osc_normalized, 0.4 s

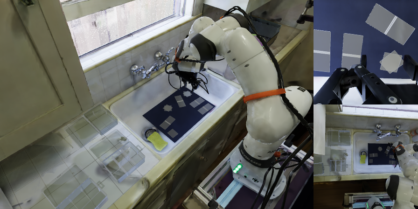R 565 -283 -52, 2 0 -100, 100 8 2, 61. Camera -49 565 868, 51 -46 -73, -67 -74 0

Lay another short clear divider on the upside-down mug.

[0.058, -0.144, -0.137, 0.000, -0.012, -0.158, -0.38]
